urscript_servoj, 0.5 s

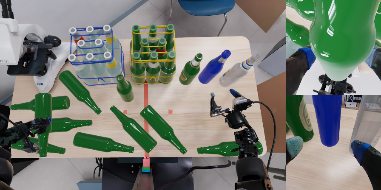R joints 7 40 -15 40 27 29 32, 349 -320 120, 94 23 -27, 23 -97 -1, 77. L joints -25 -67 58 35 82 42 -33, 246 435 99, 45 -24 -86, -10 94 -31, 65. Camera 155 -4 873, 25 2 -97, -1 -100 -2
servoj([0.1156, 0.6935, -0.2583, 0.7005, 0.4752, 0.5123, 0.5629]) # right
rq_move(43) # right
servoj([-0.4321, -1.1772, 1.0135, 0.6072, 1.4266, 0.7309, -0.5742]) # left
rq_move(77) # left

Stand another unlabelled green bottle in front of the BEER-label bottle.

rq_move(42) # right
servoj([-0.4130, -1.2493, 1.0035, 0.7046, 1.3592, 0.6910, -0.6246]) # left
rq_move(188) # left
